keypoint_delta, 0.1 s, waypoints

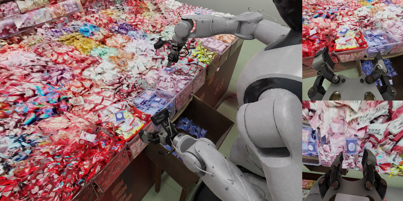R 120 656 1021, -22 97 11, 45 0 89, 58. L 4 640 525, -65 26 72, 74 -1 67, 121. Camera 882, 0 69 73, 100 0 0

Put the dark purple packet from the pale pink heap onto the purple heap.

R493511497499500496502500504
